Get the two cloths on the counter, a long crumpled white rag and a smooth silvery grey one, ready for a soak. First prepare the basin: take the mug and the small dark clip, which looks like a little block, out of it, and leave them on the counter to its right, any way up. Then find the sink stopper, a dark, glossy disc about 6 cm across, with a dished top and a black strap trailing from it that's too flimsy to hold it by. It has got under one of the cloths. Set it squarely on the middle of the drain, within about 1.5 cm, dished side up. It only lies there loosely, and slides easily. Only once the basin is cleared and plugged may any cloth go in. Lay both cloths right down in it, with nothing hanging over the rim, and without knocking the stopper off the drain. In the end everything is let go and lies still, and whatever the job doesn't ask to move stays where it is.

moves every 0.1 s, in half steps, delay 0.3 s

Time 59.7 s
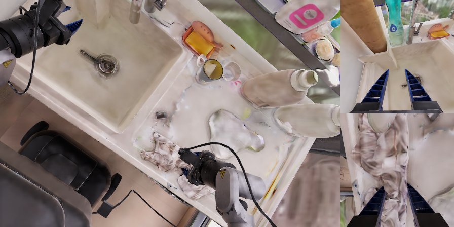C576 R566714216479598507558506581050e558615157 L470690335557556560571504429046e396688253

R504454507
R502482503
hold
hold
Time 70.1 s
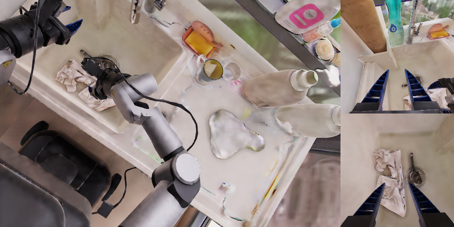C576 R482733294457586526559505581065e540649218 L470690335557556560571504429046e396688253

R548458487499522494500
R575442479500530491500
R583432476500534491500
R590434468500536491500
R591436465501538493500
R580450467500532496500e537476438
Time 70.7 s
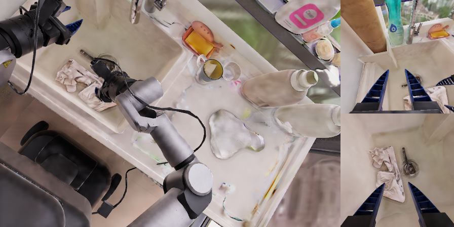C576 R494723289467589532575503566065e547643211 L470690335557556560571504429046e396688253

R568462469501526497500e526484444
R559466470500526500500
R539478480499516498500
R539480480501516497500
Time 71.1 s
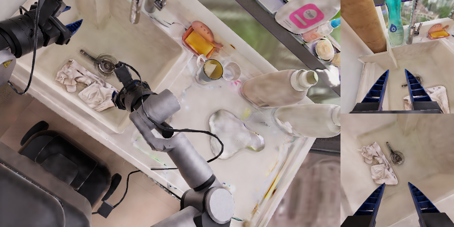C576 R511712282480590539590501544065e555636200 L470690335557556560571504429046e396688253

R551474472500522500500
R566470466500526500500
R541480479500516500500
R538482479500516500500
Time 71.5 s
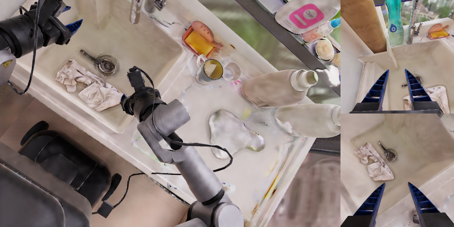C576 R519708278485590541594500533065e558633193 L470690335557556560571504429046e396688253

R549476473500522500500
R564470467499526498500
R540480478500516500500e504490466
R543484478500516500500e502492462
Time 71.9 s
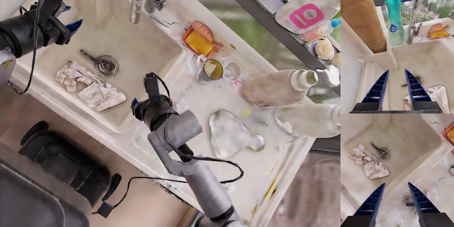C576 R530702272492590543599500517065e561628184 L470690335557556560571504429046e396688253

R552484471501522502500
R567480465501526502500
R545486477501516502500
R546490479504516503536
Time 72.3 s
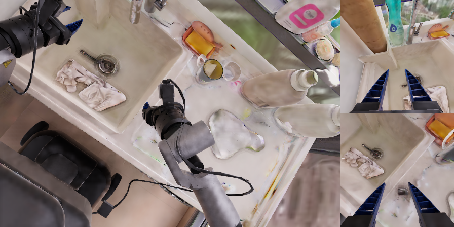C576 R540699267498590544600501503065e561624176 L470690335557556560571504429046e396688253

R556490473505522504536
R572490464502526503524
R551494476502518503506
R551498476505518504500
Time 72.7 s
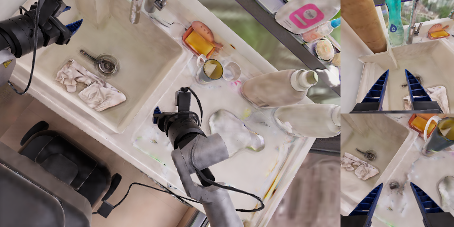C576 R548696263501589546600503492096e561620169 L470690335557556560571504429046e396688253

R560500471506520506500
R575500465503524505500
R553500475502518503500
R552500478505518504500
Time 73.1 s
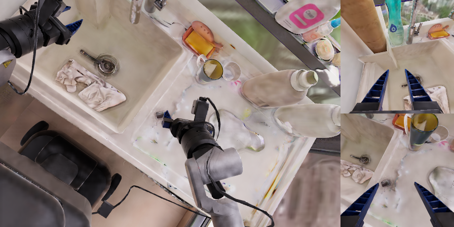C576 R561696257504588548597508477101e560614161 L470690335557556560571504429046e396688253

R561500473506522506500e490490474
R576502464504524507500e490490474
R551502476503516505500
R553502475504518503500
